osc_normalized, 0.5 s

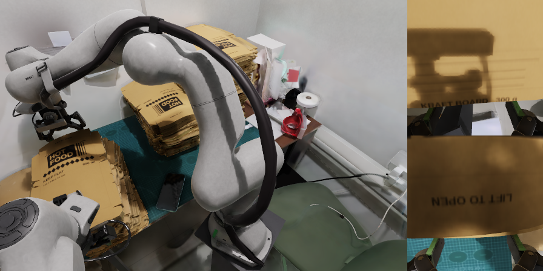R 630 -137 167, -19 8 -98, 40 92 0, 91. L 224 38 169, 20 -8 -98, -39 -92 -1, 91. Camera -122 4 795, 42 -55 -72, -79 -61 0

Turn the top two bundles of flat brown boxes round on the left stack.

[-0.207, 0.096, -0.013, 0.003, 0.041, 0.014, -1.00, 0.197, -0.086, 0.039, -0.025, -0.033, 0.000, -1.00]
